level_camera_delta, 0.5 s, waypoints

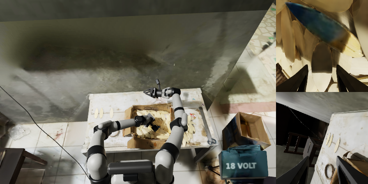R 37 1076 739, -92 27 27, 35 88 33, 42. L 69 1290 585, 24 94 25, -74 34 -59, 43. Camera 1332, -2 82 57, 100 2 0

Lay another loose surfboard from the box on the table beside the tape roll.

R500500500500500500501 L501507503500500500501
